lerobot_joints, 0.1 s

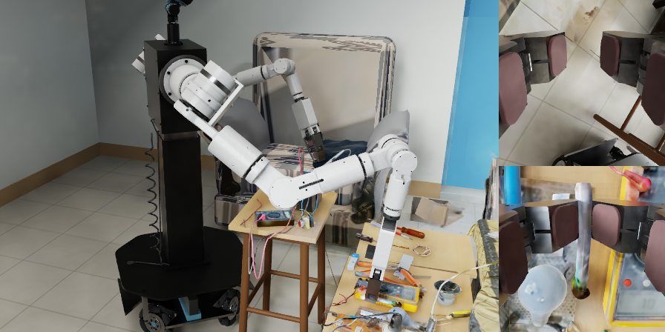R joints 138 -58 88 59 30 -115 25, 407 -731 43, -7 12 -99, 64 76 5, 15. L joints -136 -81 129 -78 -46 86 -37, 682 189 141, 20 -39 -90, -11 -92 38, 40. Torso joints 16. Base. Camera -375 -1901 956, 31 89 -34, 95 -33 0
{"right_j1.pos": 137.8, "right_j2.pos": -57.6, "right_j3.pos": 87.6, "right_j4.pos": 59.2, "right_j5.pos": 30.4, "right_j6.pos": -114.9, "right_j7.pos": 25.2, "right_grip.pos": 15, "left_j1.pos": -135.8, "left_j2.pos": -81.2, "left_j3.pos": 129.0, "left_j4.pos": -78.0, "left_j5.pos": -45.8, "left_j6.pos": 85.8, "left_j7.pos": -36.9, "left_grip.pos": 40, "t1.pos": 16.3, "forward.pos": 0.0, "left.pos": 0.0, "turn_left.pos": 0.0}

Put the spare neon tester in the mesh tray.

{"right_j1.pos": 137.3, "right_j2.pos": -57.8, "right_j3.pos": 87.7, "right_j4.pos": 59.1, "right_j5.pos": 30.3, "right_j6.pos": -114.3, "right_j7.pos": 25.2, "right_grip.pos": 14, "left_j1.pos": -135.8, "left_j2.pos": -81.2, "left_j3.pos": 129.0, "left_j4.pos": -78.0, "left_j5.pos": -45.8, "left_j6.pos": 85.8, "left_j7.pos": -36.9, "left_grip.pos": 39, "t1.pos": 16.3, "forward.pos": 0.0, "left.pos": 0.0, "turn_left.pos": 0.0}
